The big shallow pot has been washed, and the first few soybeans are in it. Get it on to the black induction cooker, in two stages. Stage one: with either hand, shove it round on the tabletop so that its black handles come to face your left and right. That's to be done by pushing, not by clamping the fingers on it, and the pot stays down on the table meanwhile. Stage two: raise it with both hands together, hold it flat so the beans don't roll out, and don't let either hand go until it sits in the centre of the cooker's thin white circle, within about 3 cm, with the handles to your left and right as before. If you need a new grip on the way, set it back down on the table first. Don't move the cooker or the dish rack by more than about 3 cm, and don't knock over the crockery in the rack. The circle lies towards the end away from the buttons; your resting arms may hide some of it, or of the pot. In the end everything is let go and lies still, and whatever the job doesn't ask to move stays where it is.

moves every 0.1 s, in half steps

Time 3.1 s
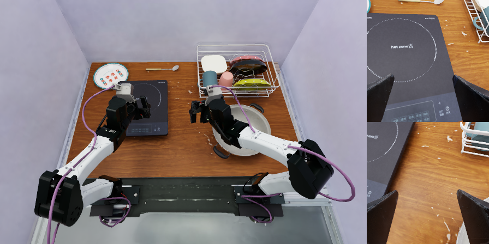C561 R514691380461536585592515536086 L451690385520532593597481485085

R515506481492506497491
R530512462484512495491
R555520431472522491477
R575518408463530490483
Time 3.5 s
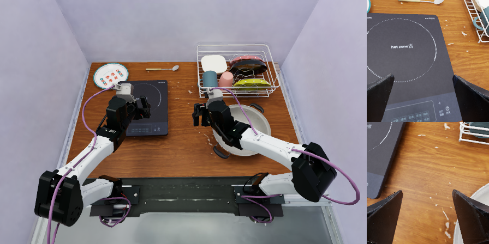C561 R516693376464542583593515533072 L451690385520532593597481485085

R594524394457538489472
R605536387451544484483
R609544385447546482471
R609542385448546480482
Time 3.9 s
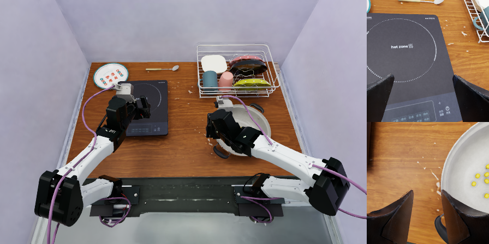C561 R529698358480564574598515514034 L451690385520532593597481485085

R609532385450546482471
R610524383452548483483
R605520387454546482478
R603518391455544480489
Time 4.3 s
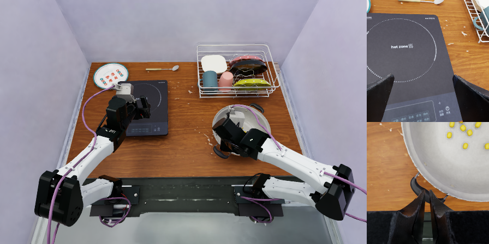C561 R542703341498581559599508492003 L451690385520532593597481485085

R585512410465536484495
R567506427473530487500
R541498453483520493500
R524494470489512495500
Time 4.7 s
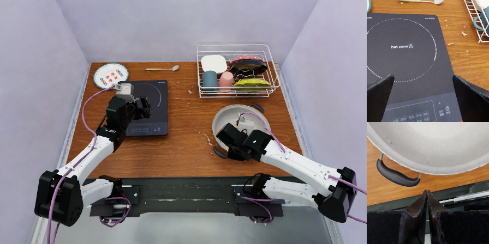C561 R550705332510588547598500479000 L451690385520532593597481485085

R514492485494506498500
R508490491
R506490494
R505488496
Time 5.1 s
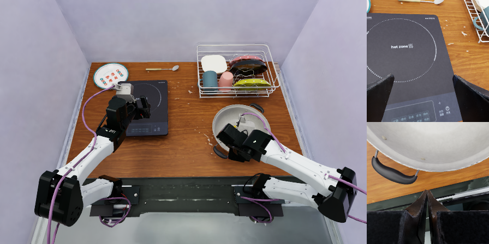C561 R551706331510589545598499479000 L451690385520532593597481485085

R507488497
R507488497
R507488497
R507488497
R507488497
R506488499
R503492499
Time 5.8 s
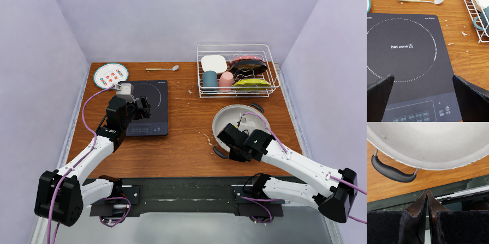C561 R551704331510589545598499479000 L451690385520532593597481485085

R503496499
hold
hold
hold
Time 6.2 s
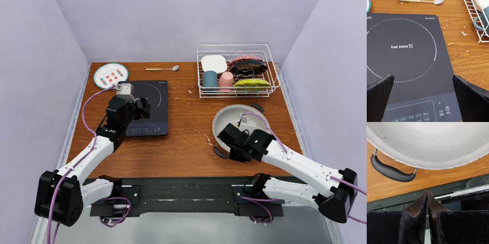C561 R552704330511589545598499479000 L451690385520532593597481485085

hold
R496524499
R488550497
R488570497
R489582498
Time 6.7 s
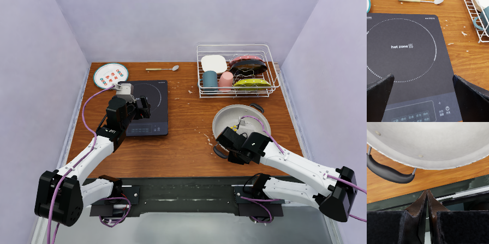C561 R551710329511589544597499478000 L451690385520532593597481485085

R488572511
R486562522
R480542535506502502500
R479530543506502502500
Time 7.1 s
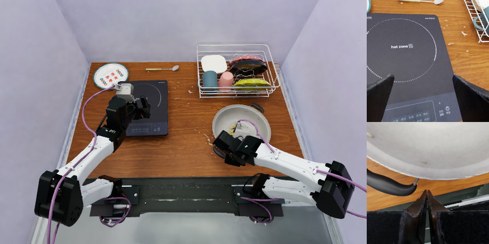C561 R549717331512589544597499476000 L451690385520532593597481485085

R469518551507514504500
R459512555508522505500
R443504565512534510500
R430498581518544517500
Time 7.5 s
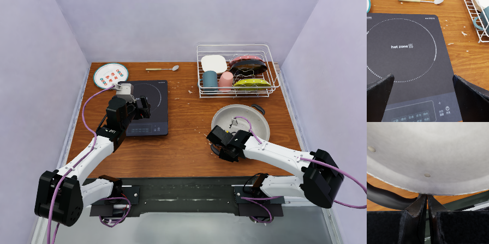C561 R545720337516590541594499467000 L451690385520532593597481485085

R431496591521552519500
R436496597524556518500
R449498600525558516500
R456500603523558515500
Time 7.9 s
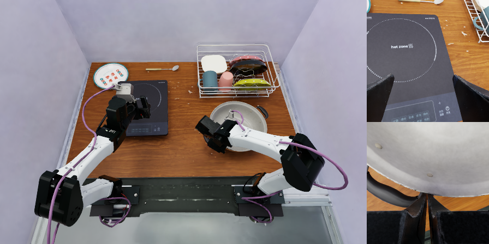C561 R535719347518589542585508447000 L451690385520532593597481485085

R467500605522558514500
R473500607520558513500
R482500596519554510500
R490502584519548508500
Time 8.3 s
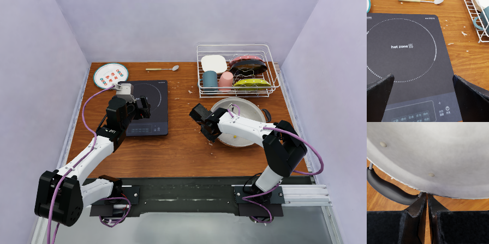C561 R528719362523588542564519426000 L451690385520532593597481485085

R499504564514538504500
R506506552512530500500
R499480531508520498500
R488454514506512494500
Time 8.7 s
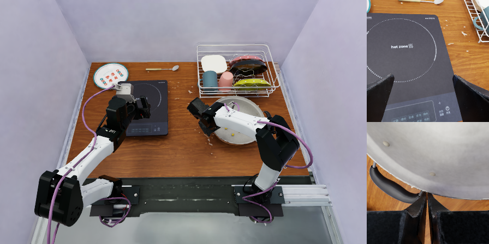C561 R526718369524587543553525419000 L451690385520532593597481485085

R489454505504508493500
R498442499504504491500 L510502499498500499500
R511442490499502487500 L523504498496500499500
R520430487497502486500 L531506496494500498500
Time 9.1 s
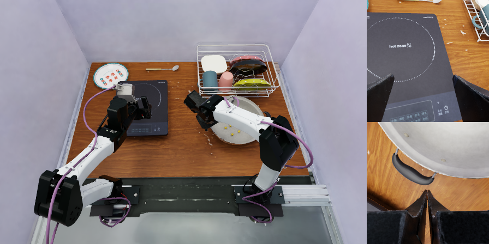C561 R523708371524586544550528418000 L452690384521532592597482485085

R520444492499500487500 L524504499494498498500
R545470494502492487500 L539502502491494496500
R571494494504484486500 L558498502490492493500
R565500495504484486500 L553490506492494495500
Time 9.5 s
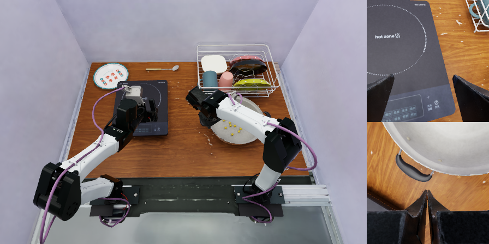C561 R527702369525586544552526419000 L461695382523539589597481483085

R577496507511478490500 L551488507493492493500
R573496519515470491500 L545486508493490493500
R586506518515464491500 L554488509491488492500
R587500524517460492500 L569490504488492492500
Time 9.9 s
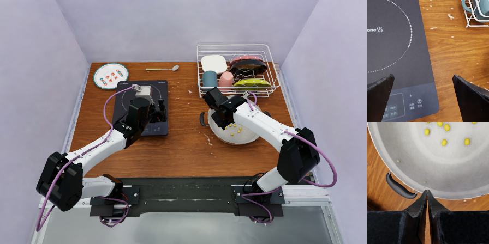C561 R541702370524584549560527425000 L470696381523544587597479485085

R581498527519456493500 L564494504488490492500
R572502526518454495500 L562494505488488492500
R572504526516452494500 L562494505488488492500
R569504526518450495500 L562496505488488492500
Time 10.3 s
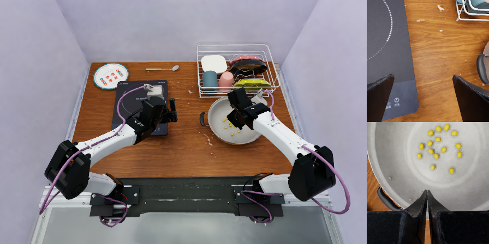C561 R556702372518580557570531435000 L481698381523550583596476488085

R566502527518450495500 L562494505488490492500
R566502527518448495500 L563496503488490492500
R565500528520446494500 L564498501487490494500
R563502527520446494500 L564498501487490494500
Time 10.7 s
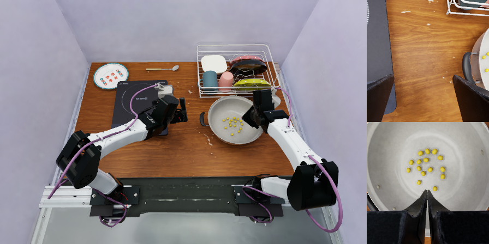C561 R568702374510578562578533446000 L490700380524555580596473490085

R563502524520444494528 L564500501487490494500
R562498526523442494528 L564500501487490494500
R561496528523444494524 L564500501487490494500
R562502526523442494530 L565500500486490496500
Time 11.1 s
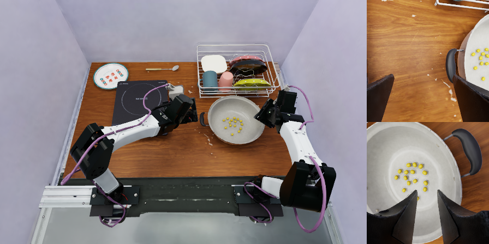C561 R584702376500573568586535463032 L503702379524561575595470493085

R557508526520444494529 L562500500486490496500
R552506527520446494520 L555500500488490497500
R538494530523452494500 L540500500492490497500
R530482534526456493529 L529500500494492498500
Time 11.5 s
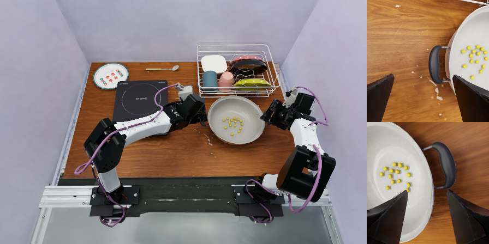C561 R594706376488572568591536478061 L512704378525566571595468497085

R526478534526462493529 L523496501494492498500
R524482530523468494520 L524492504497492498500
R521486526519472496500 L523490505497494498500
R516488523517476497500 L519492503
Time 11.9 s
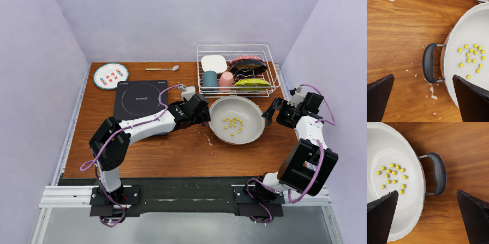C561 R599704378482569571593536489086 L515704378524568570594467499085

R515490522517478497500 L517492504
R512492518514480497500 L517492504
R511494517513480499500 L519490503498496499500
R511494517511480498500 L518490505
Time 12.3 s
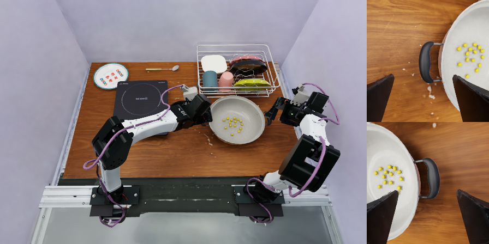C561 R602704379480567572594535494086 L517705378524569569594467500085

R506496513510484499500 L513488506
R499496509509486501500 L509490504
R495496508509488501500 L505490503
R495498508509490501500 L507488504
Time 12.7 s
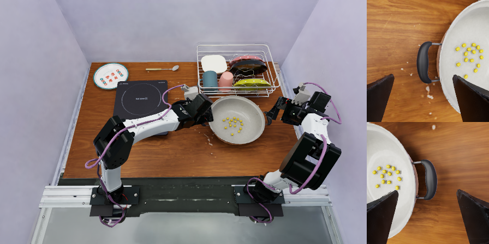C561 R603704379478566572594534497086 L518705378524569568594467501085

R495498508507490500500 L506488506
R495498508506490502500 L506488506
R495498508506490502500 L506488506
R495498508506490502500 L507488504
R495496508507490500500 L506488506
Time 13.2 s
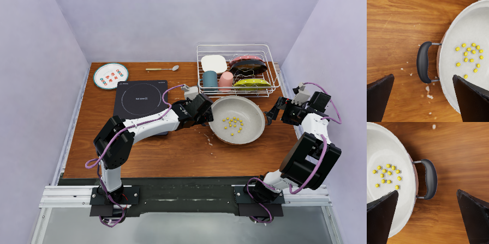C561 R603704379478566572594534497086 L518705378524569568594467501085

R495496508509492501500 L506488506
R496496509508492503500 L504492505
R496496509508492503500 L504492505
R496496509508492503500 L502492504
R495498511507492500500 L502492504
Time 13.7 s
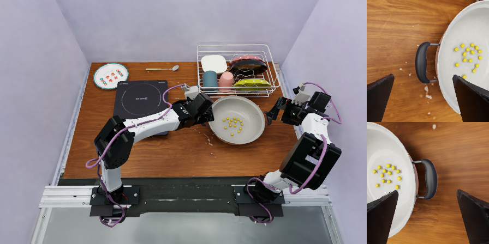C561 R603704379478566572594534498086 L518704378524569568594467501085

R495498511507492500500 L502494504
R496498509507492500500 L501494503
R496498509507492500500 L501494503
R496498509507492500500 L501494503
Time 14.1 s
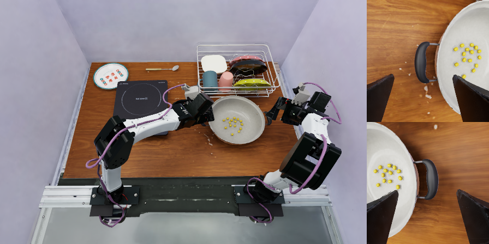C561 R602704379477566572594535499086 L518704378524569568594467501085

R498498511507494500500 L499494504
R499498509507494500500 L499494504
R499498509506494499500 L499496504
R499498509506494499500 L499496504
R499498509506494499500 L499496504
R499498509506494499500 L499496504
R499498509506494499500 L501496503
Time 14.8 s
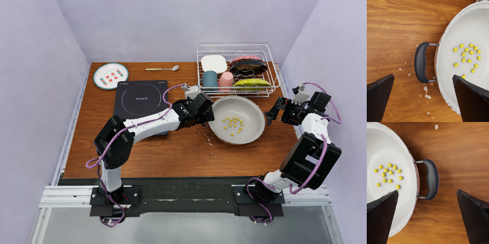C561 R602704379476565572594535500086 L518704378524569568594467501085

R499498509506496499500 L501498503
R502496508506496499500
R502496508
R501496506
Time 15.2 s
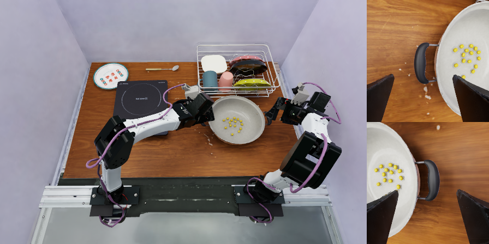C561 R602704380475565572594535501086 L518704378523569569594467501085

R503496507
R503494507
R503496507
R496514514 L506518509
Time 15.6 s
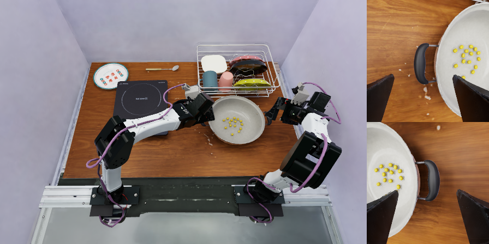C561 R602704380474565572594535502086 L519704378523569569594467502085

R490534522 L515538517
R482554527 L522556524
R474568521 L527558528
R476568515 L527542528504498493500
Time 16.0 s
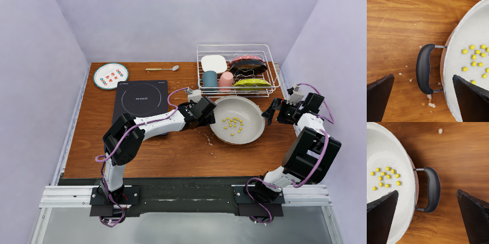C561 R600709383473563572594535505086 L520713379520571567596471502085

R484554513 L526524526505498492500
R492542512501508498500 L524514525507498490500
R493536510501508498500 L521510523507498490500
R494534506498506499500 L517508521505500492500
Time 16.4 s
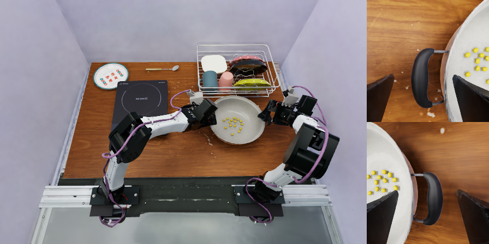C561 R598715385472562573593535505086 L523719381520571567595470503085

R493532503498506499500 L514504519505500492500
R493532500497506498500 L512502518504500493500
R492532497496506499500 L513504516504500493500
R491534496496506499500 L513508516504500493500
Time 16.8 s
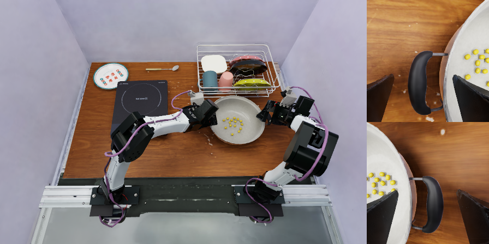C561 R597717387473562573594535506086 L524721382521571568595469502085

R492532497496506499500 L512506515504500493500
R493528493496506499500 L510502514504498493500
R494522494496506499500 L508496513504500493500
R497518493496506499500 L506492513504500493500
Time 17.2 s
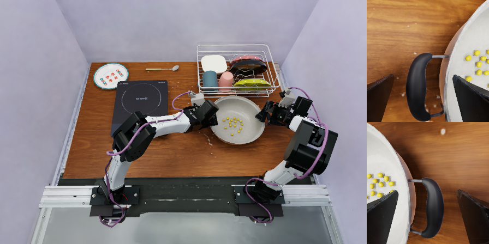C561 R597719387473562574594535506086 L525722383521570568595469502085

R497518491496506499500 L504492512503500495500
R497518491494506501500 L505494511
R497518491494506501500 L503494509
R495518489494506501500 L503494509
R495518489494506501500 L503494509
R495520489494506501500 L503494509
R495518489494506501500 L503494509
R495520489493506500500 L503494509
R495520489493506500500 L504494508
R495520489493506500500 L506494506
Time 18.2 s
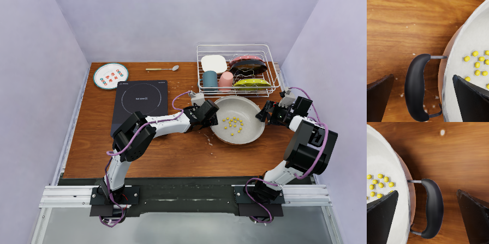C561 R597719387473562574594534505086 L525722383522570568595468502085

R495518489494506501500 L506496506
R495518489494506501500 L504496505
R495518489494506501500 L504496505
R495518489496504499500 L504498505
R495518489496504499500 L504498505
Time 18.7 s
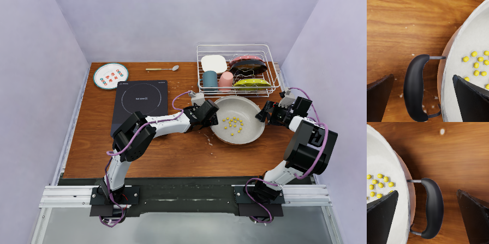C561 R597719387473562574594535505086 L525722383522570568595468502085

R497516491496504499500 L502498504
R499512494 L502496504
R499510494 L502498504
R497510493 L502498504
R497510493 L502498504
R497510493 L502498504
R497510493 L502498504
R497510493496504499460 L502498504501500498460
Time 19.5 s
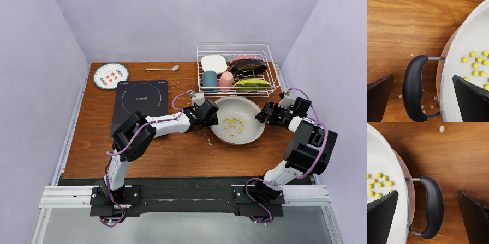C561 R596720386474563573594535504080 L525722383522569569595467502080

R498510496496504499460 L501498503501500498460
R498504499498502499460 L500500500501500498460
R506504499499504497460 L494502501499500502460
R508504498499504497460 L494504501499500502460
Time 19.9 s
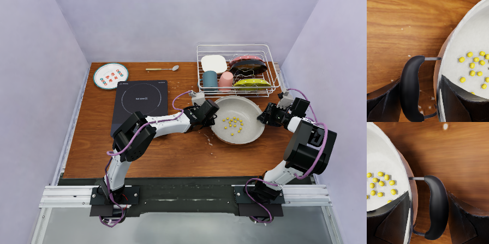C561 R595721386473563573593536504047 L526721383524568569594466501047

R508504498499504497460 L494504501499500502460
R508504498499504497460 L494504501499500502460
R507494497 L494494501
R508484498 L494482501
R506464499 L494464501
R506444499 L496444499
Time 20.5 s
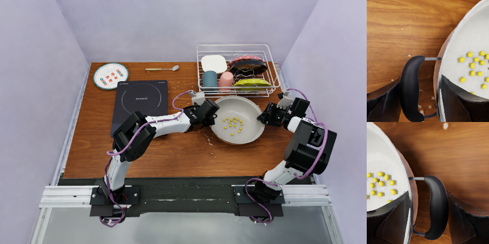C561 R595721386473564572593536503047 L526721383524569568594467501047

R506426499 L496426499
R508406503 L494410501
R508412510508500496490 L493418503507496500490
R505426511508500496490 L489432502507496500490
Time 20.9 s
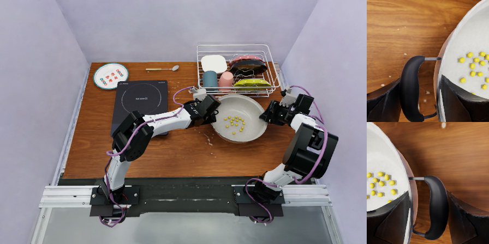C561 R596716385474566570593536500047 L527716383524571566594467501047

R501444510509498497490 L486446503507494500490
R501452510509500497490 L484454502507494500490
R500450512509498497490 L486452503509494501490
R501450513511498498490 L486452503509494501490
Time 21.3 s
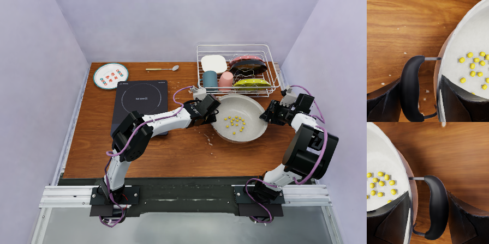C561 R596715384474567570593536500047 L527715383525572565594467501047

R501450513511498498490 L485452505509494501490
R500448514512498496490 L485450505509494501490
R502448516512498496490 L487452506510494499490
R502448516512498496490 L487450506510494499490
R502448516512498496490 L486452507510494499490
R502448516512498496490 L487450506510494499490
R502448516512498496490 L487450506510494499490
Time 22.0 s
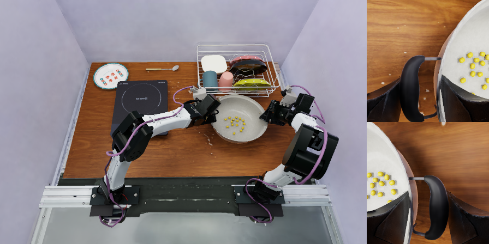C561 R596715384475568569593536499047 L527715383525572565594466501047

R502450516514498497490 L487452506512494500490
R500458514513498499490 L484454506511494502490
R497470512510498499490 L483462503509494504490
R497480512509498501490 L481466504508494505490
